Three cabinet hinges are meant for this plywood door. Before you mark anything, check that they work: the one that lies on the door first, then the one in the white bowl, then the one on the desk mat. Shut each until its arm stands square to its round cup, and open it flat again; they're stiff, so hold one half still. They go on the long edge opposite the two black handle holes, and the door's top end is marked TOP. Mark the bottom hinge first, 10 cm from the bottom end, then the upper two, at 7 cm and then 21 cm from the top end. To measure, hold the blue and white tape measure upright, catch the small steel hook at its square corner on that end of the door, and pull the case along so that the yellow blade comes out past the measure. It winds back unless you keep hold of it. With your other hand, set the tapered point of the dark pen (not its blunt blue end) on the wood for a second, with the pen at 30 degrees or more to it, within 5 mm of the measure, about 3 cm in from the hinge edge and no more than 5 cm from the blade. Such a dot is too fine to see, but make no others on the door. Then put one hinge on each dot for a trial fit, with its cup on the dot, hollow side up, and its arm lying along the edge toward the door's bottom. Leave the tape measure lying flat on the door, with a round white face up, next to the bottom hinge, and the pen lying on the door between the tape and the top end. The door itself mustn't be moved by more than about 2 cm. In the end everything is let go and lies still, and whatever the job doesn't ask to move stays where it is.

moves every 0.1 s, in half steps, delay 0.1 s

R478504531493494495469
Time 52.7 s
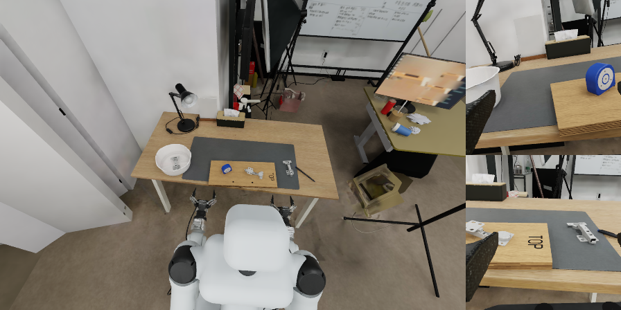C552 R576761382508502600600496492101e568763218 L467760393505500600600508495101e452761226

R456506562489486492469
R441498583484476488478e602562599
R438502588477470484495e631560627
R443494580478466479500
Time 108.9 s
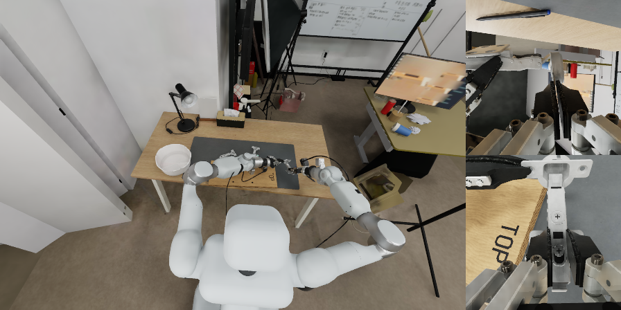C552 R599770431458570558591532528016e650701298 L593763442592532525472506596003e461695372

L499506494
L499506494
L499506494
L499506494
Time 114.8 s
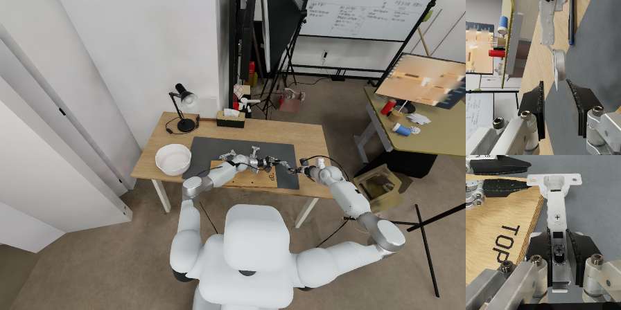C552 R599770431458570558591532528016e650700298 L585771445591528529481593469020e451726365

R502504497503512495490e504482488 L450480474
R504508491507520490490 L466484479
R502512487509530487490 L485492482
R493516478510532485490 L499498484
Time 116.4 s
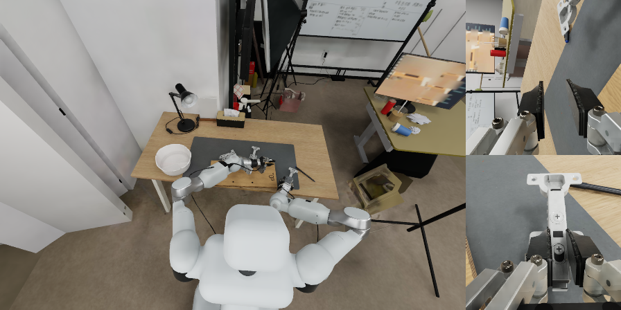C552 R602785420548547574584499446016e638716320 L577768442592529528480593470020e441725364

R507528500
R504514501501500498519
R503508500500500500519
R504502501500500500516
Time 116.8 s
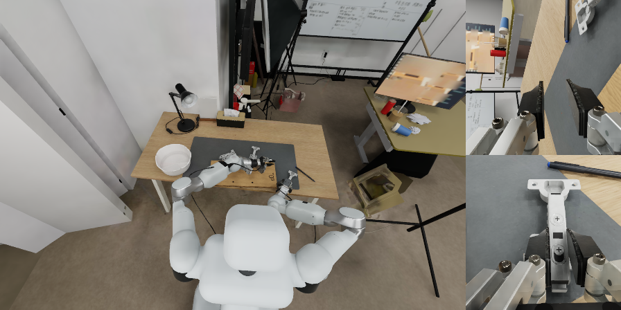C552 R602789420548547574584499446030e637719321 L577768442592529528480593470020e441725364

R506502499500502500505
R506502499
R504502498
R502500501
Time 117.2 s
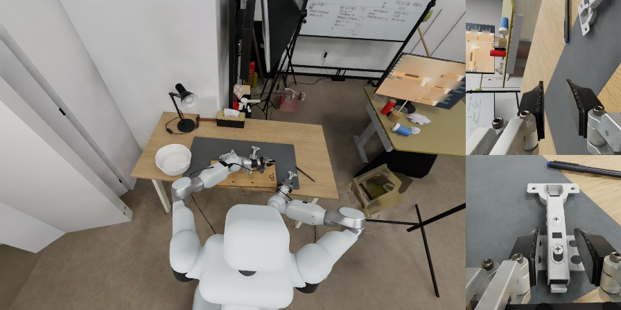C552 R603789420549547574584499445034e637719321 L577768442592529528480593470020e441725364

hold
R494480491 L481500499511506505537
R487462481 L460500498524512512537
R493454485494490501500 L442496503535516517525
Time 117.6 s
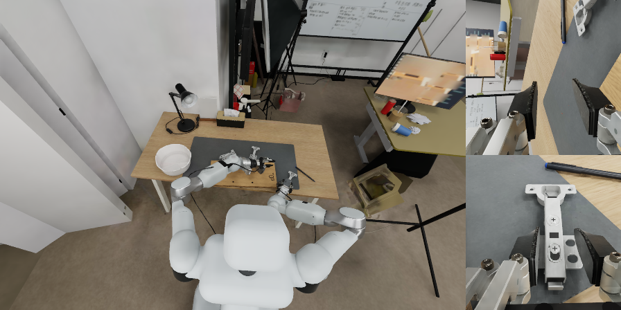C552 R602786418549547573583498445034e638717319 L573768441592530526475594479050e438723364

R504458491488482499500 L437496499538520519507
R528466502483474500494 L438494498538520519500
R535480513477466501494 L435496498537522521500
R553480515477466498500 L437496495534522521500
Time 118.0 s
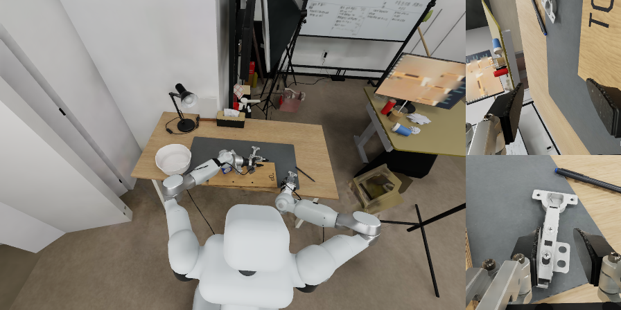C552 R605781418534558574593492464029e645709308 L560768441590538521460591510056e430716363

R549484517477466498500 L440494499533522519500
R553484518477468498500 L441494497531524519500
R555484519476468500500 L440496499529522521500
R556482518478472499500 L440494502528522522500
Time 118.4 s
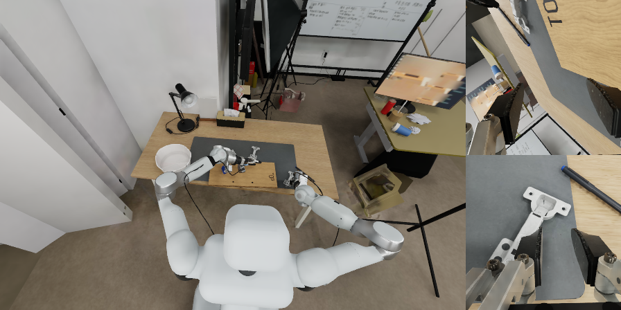C552 R612780421514572568599487493029e650701296 L547768440587547516451578538056e424708362

R555482519480474498500 L443496497524522522500e486438500
R547488516480474498500 L450494499522520521500e490432500
R547486516481476499500 L446498501522518521500
R541490514483480500500 L454498499517516517500
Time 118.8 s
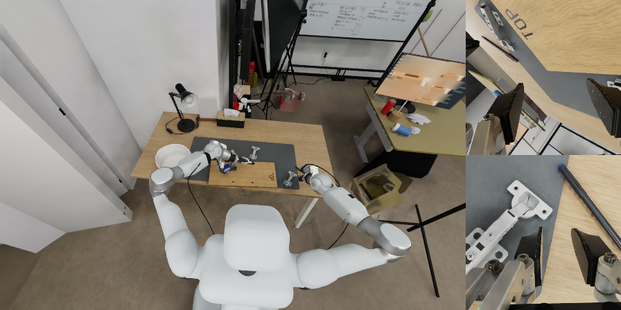C552 R620779423500582557598488517029e650695296 L536767440581557512447562558056e422697362

R544488514485482497500 L458498497515514518500e501446498
R544490511485480497500 L461496497513514519500e506438499
R544492511485480497500 L457498499514516522500
R544494511485482497500 L460500498512516521500
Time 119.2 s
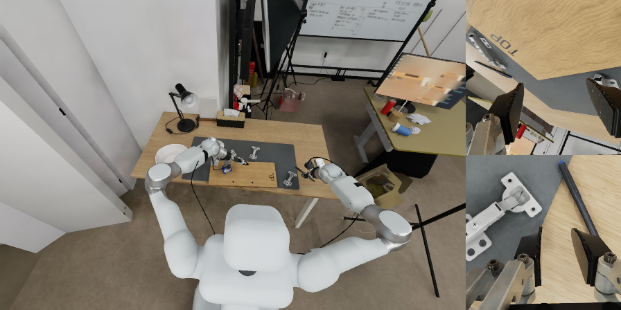C552 R626777425492588547594490534029e647683304 L526767439573567510446548570056e421687361

R542494510484482498500 L460498498512516521500
R544492511482480497500e459448564 L455496498514516522500e515436496
R546492515482478497500e450448575 L454496499513514524500e521426495
R551490514483478496500 L445498498511514530500
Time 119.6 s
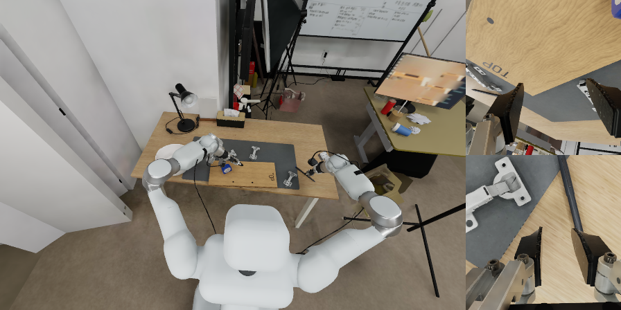C552 R630776427484593533586496551029e640676315 L517767439563577509448533579056e423678360

R554494511483480496500 L443498497511516530500
R541498507485484497500 L435496495509516536500
R533498509490490498500 L423498495509516543500e542420488
R524500505495496497500 L431494498508512540500e552416488
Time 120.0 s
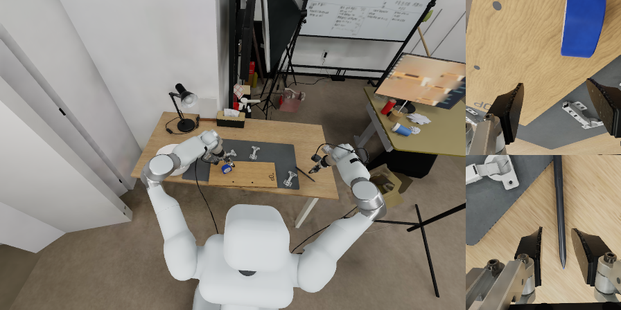C552 R637775428482596521578501563029e632674327 L503767438542590509451514586056e427666358

R513502502e488492511 L431496498508510537500
R504502498e491490506 L458500497504506522500
R506500499 L491500496501502506500e512484496
hold
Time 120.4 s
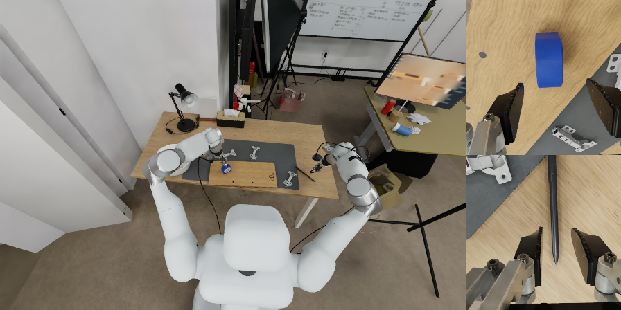C552 R638775429483596521578501563029e630674330 L495766438527596511453503588056e433657357

hold
hold
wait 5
R498526503 L505526503
R495552507 L509552504500502500500
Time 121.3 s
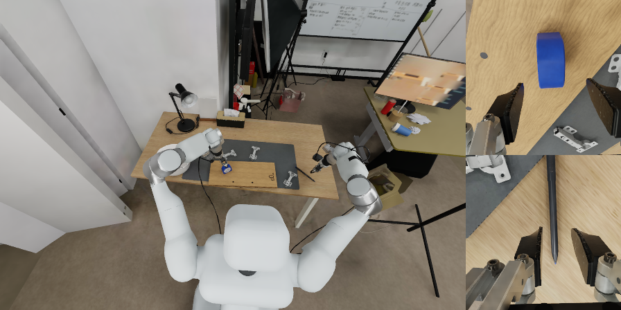C552 R639777429483596521578500562029e629675331 L495767439527596512454502589056e435657358

R492570504 L510568502e534520521
R493570507 L509568509e538518522
R495552504 L495552511
R496534502 L493536507
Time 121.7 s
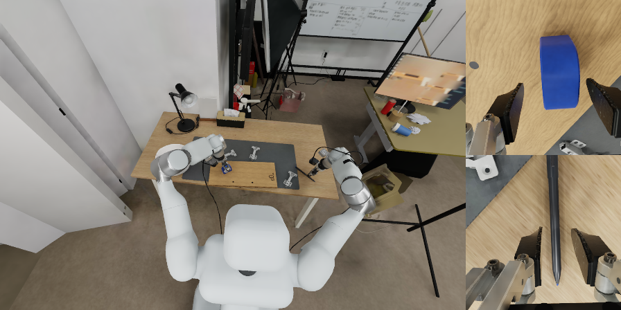C552 R637790430483596520578501563029e628681334 L497780438527596510455503589056e439660361

R498516506502498501472 L497516508500500500460
R498508503502498501472 L500508507500500500460e519494504
R499502502500500500483 L497502508502500501460e519492501
R499500502500500500493 L492500504500500503472
